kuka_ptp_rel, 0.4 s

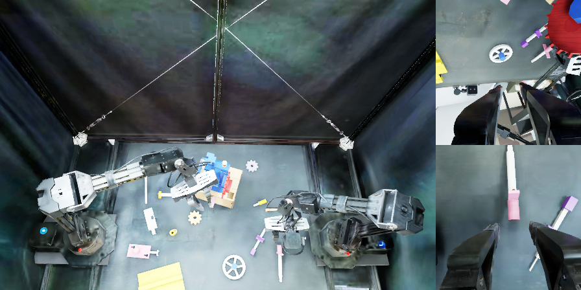R joints -23 -10 50 31 64 -129, -14 -249 70, -49 1 -87, 0 100 1, 35. L joints 23 6 -1 -29 73 -81, 68 30 233, -35 -38 -85, 36 -90 25, 20. Camera -214 21 1231, 45 -3 -89, 0 -100 3

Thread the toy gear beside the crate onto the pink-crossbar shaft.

R: PTP_REL {A1 2.93, A2 3.09, A3 1.50, A4 2.01, A5 -3.93, A6 -1.02}
R: GRIP(36.5)
L: GRIP(19.9)
